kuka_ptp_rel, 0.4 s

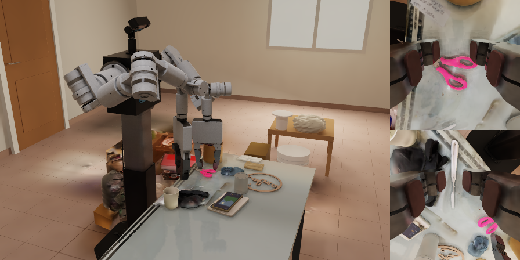R joints -150 -73 -34 105 -65 62 -147, 342 -204 80, -1 0 -100, -61 79 1, 41. L joints -138 -109 153 -68 146 -113 8, 386 62 15, -2 12 -99, 98 19 0, 68. Camera 939 -1681 895, -32 88 -34, 94 34 0

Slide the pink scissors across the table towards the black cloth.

R: GRIP(40.6)
L: PTP_REL {A1 0.14, A2 -0.08, A3 -0.10, A4 -0.20, A5 0.10, A6 0.27, A7 -0.44}
L: GRIP(67.9)
